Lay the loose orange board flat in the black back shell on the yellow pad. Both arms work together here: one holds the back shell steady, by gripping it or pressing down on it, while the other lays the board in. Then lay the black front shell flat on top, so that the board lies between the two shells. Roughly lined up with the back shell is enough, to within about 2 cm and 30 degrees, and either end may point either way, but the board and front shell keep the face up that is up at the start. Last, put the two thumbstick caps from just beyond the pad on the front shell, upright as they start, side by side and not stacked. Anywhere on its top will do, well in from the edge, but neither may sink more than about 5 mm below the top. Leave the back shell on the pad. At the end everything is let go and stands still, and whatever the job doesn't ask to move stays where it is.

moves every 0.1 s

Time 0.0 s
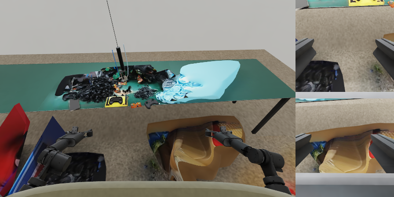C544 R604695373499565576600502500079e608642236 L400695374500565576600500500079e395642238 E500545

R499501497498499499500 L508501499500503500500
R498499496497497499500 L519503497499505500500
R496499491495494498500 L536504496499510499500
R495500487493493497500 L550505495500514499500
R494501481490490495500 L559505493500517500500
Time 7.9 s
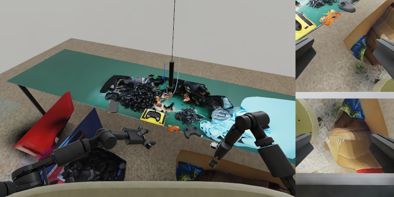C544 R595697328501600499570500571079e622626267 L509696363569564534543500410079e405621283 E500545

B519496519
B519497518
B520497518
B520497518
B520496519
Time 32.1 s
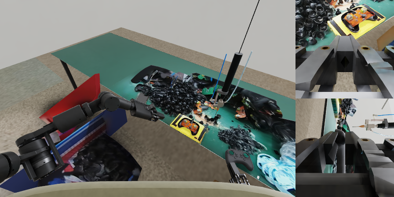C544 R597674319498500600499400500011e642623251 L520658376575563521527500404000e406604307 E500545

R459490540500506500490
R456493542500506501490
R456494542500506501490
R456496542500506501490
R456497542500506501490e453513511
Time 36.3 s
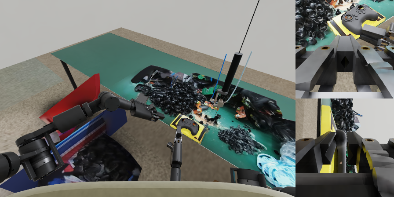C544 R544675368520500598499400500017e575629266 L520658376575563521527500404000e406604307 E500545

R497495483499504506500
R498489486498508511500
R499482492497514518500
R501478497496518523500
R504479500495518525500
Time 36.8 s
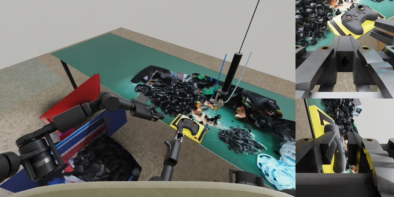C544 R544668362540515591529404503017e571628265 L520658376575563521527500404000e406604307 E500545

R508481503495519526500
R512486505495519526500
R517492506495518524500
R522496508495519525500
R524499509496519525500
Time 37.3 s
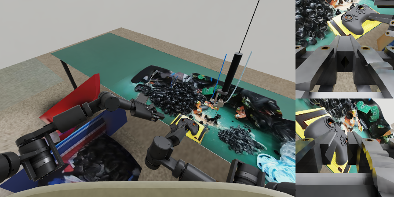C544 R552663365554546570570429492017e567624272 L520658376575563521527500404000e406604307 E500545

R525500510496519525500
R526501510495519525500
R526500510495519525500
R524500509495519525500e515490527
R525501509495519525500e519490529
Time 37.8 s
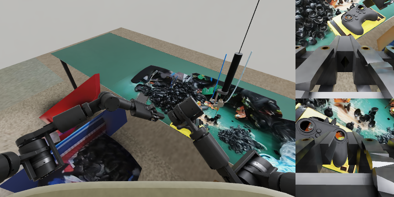C544 R565663370546576546588467468017e570620282 L520658376575563521527500404000e406604307 E500545

R525499512495519525500
R523500511496518524500
R521502509496517524500
R519507509497513517500
R516511510498509510500e517496512
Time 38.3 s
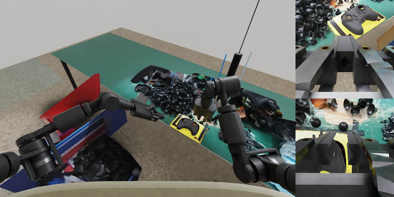C544 R577665376523593529582498443017e577616291 L520658376575563521527500404000e406604307 E500545

R511512508499504505500e516499508
R510511507
R504507503
hold
hold
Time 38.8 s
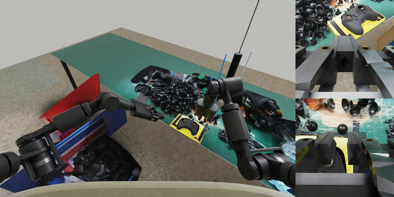C544 R579668378521593528581500441017e581616293 L520658376575563521527500404000e406604307 E500545

hold
R503505505500500499507
R506510510500500499507
R508515511500500500505
R509520512
R505520507
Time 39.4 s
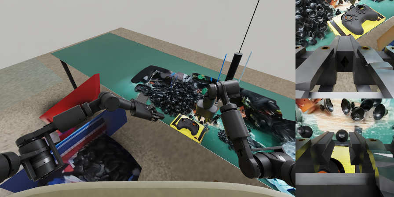C544 R583676383522593528581499441022e582615294 L520658376575563521527500404000e406604307 E500545

R502518503
R501514501
R501510500
R500505500
hold
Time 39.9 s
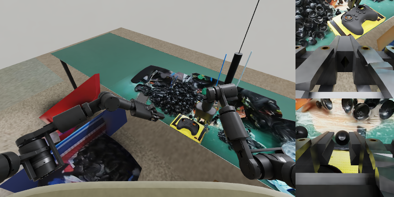C544 R583681384522593529581499442022e582616293 L520658376575563521527500404000e406604307 E500545

hold
hold
R500501500500500500483
R500501500500500500483
R500500500500500500491
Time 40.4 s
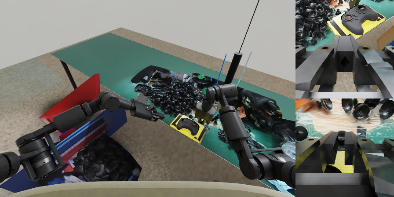C544 R583681384522593529581499442010e582616293 L520658376575563521527500404000e406604307 E500545

hold
hold
hold
R499492499
R498484498
R493472496
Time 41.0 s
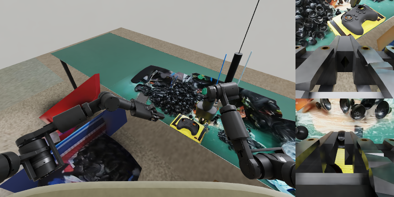C544 R583677382522594528581499441010e581615293 L520658376575563521527500404000e406604307 E500545

R489462495
R477473488
R467487481
R466495480
R470499482e492502494
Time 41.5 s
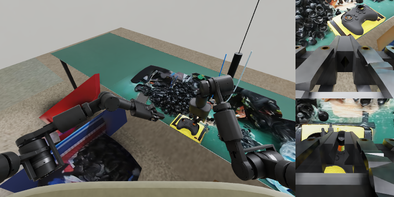C544 R568666375522593528581499441010e575614292 L520658376575563521527500404000e406604307 E500545

R481506489e501502498
R491512495
R497511498
R499509499
R500505500
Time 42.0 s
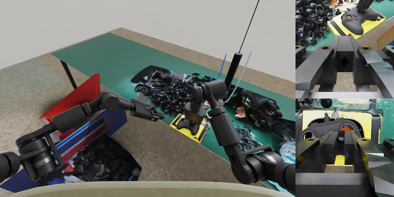C544 R564670373521593529581499441010e575615290 L520658376575563521527500404000e406604307 E500545

Re505499503
Re505499503
hold
hold
hold
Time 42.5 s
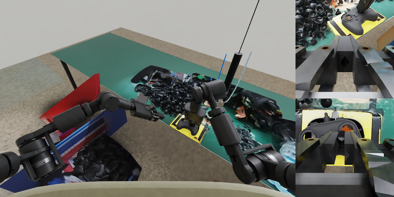C544 R564671373522593529581499441010e576615291 L520658376575563521527500404000e406604307 E500545

R500500500500500500514
R500500500500500500513
R500500500500500500510
hold
hold
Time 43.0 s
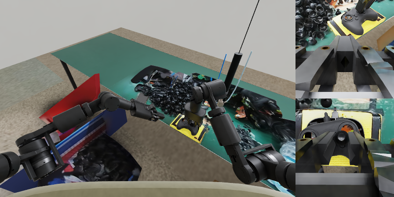C544 R564671373522593529581499441020e576615291 L520658376575563521527500404000e406604307 E500545

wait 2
R500491500
R500482500
R500482513
R501488525
R501499533501500499500
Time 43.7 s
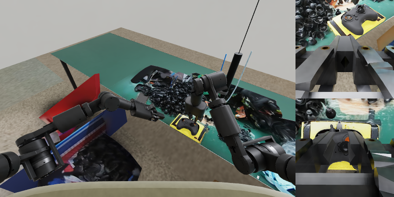C544 R565665380522593528581499441020e575609296 L520658376575563521527500404000e406604307 E500545

R501509536e503476520
R501510527e505481516
R501508517
R500503509
R500499502
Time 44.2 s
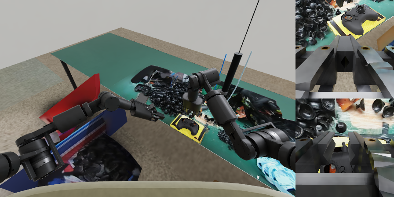C544 R565669390523593529581498441020e576602303 L520658376575563521527500404000e406604307 E500545

hold
hold
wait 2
R503506506501500500500 L500501500500500500540
R507511512502500499500 L500501500500500500540
R508515514503500499500 L500500500500500500540
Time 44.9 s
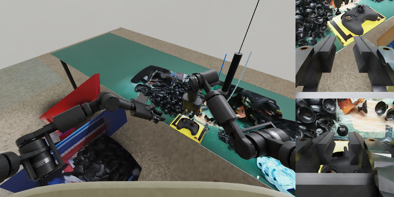C544 R566672393523592531581499442020e576601303 L520658376575563521527500404033e406604307 E500545

R509519514503500499500 L500500500500500500540
R506521509 L500501500500500500538
R503520504 L500500500500500500527
R501515502 L500500500500500500512e504504497
R500510500 Le505505497
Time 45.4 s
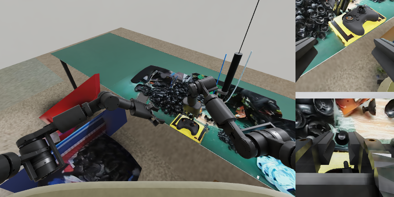C544 R569681396524592532581500441020e576601303 L520657376575563521527500404076e407604306 E500545

R500505500
Re504498503
Re504498502
hold
hold
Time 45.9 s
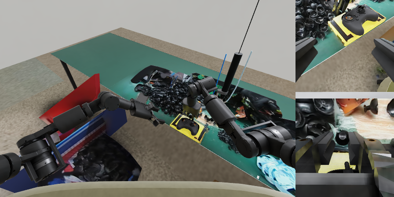C544 R569682396524592533581500441020e577601304 L520658376575563521527500404076e407605306 E500545

hold
hold
hold
R501500500500500500485
R500500500500500500485
R500501500500500500492
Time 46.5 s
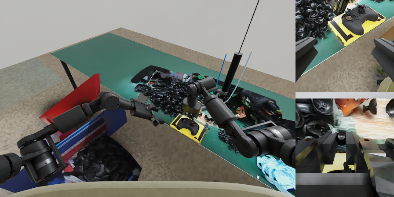C544 R569682396524592532581500441013e577601304 L520658376575563521527500404076e407605306 E500545

R500500500500500500493
R500500500500500500493
R500500500500500500493
R499492499
R498483497
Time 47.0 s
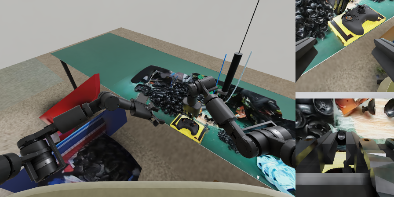C544 R569679396524592532581500441013e577601303 L520658376575563521527500404076e407605306 E500545

R495471492
R492463489
R484475476
R476487466
R475496466
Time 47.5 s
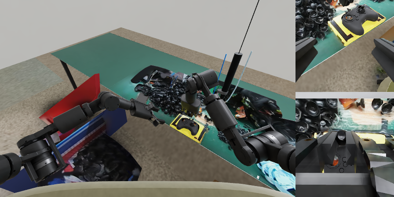C544 R561666385524591533581500441013e576606300 L520658376575563521527500404076e407605306 E500545

R479502468
R487507480e502509493
R492513489e506505497
R497511496
R500509499
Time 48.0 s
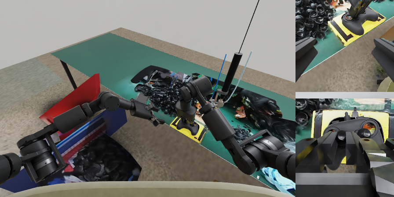C544 R555670377524591533581500441013e576610296 L520658376575563521527500404076e407605306 E500545

R500505500
hold
hold
hold
R500500500500500500514
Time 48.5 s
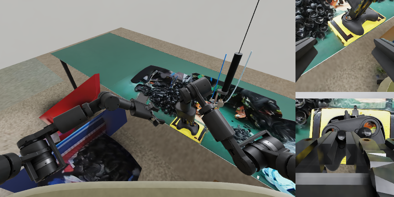C544 R555671377524591533581500441013e576610296 L520658376575563521527500404076e407605306 E500545

R500500500500500500510
R500500500500500500507
hold
hold
hold
R500492500
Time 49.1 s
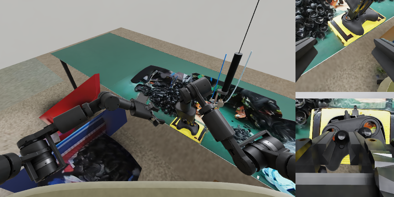C544 R555670377524592532581500441021e576610296 L520658376575563521527500404076e407605306 E500545

R500484500
R503480494
R506477488
R513482473
R519487460
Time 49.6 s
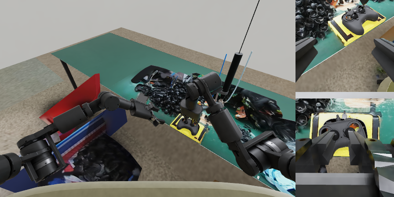C544 R559659369524591533581501441021e580612295 L520658376575563521527500404076e407605306 E500545

R522489454e527521486
R523490453e527517487
R520492459
R516492467
R512495477
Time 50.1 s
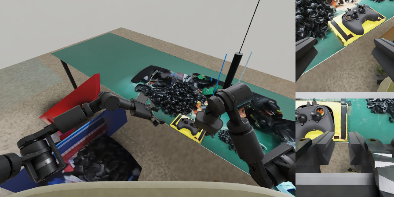C544 R569654348524591533581500441021e591620289 L520658376575563521527500404076e407605306 E500545

R507497486
R503499493
R501500498e504499502
hold
hold
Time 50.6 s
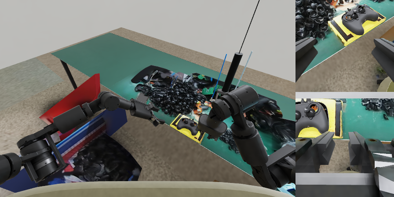C544 R571654345524592532581500441021e593621288 L520658376575563521527500404076e407605306 E500545

hold
hold
hold
hold
hold
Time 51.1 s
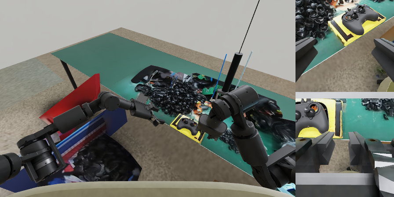C544 R571654345524592532581500441021e593621288 L520658376575563521527500404076e407605306 E500545

hold
hold
hold
hold
hold
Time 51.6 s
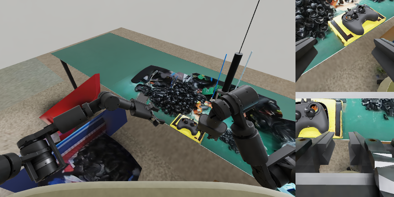C544 R571654345524592532581500441021e593621288 L520658376575563521527500404076e407605306 E500545

hold
hold
hold
hold
hold
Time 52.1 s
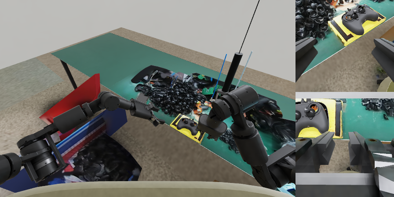C544 R571654345524592532581500441021e593621288 L520658376575563521527500404076e407605306 E500545

done
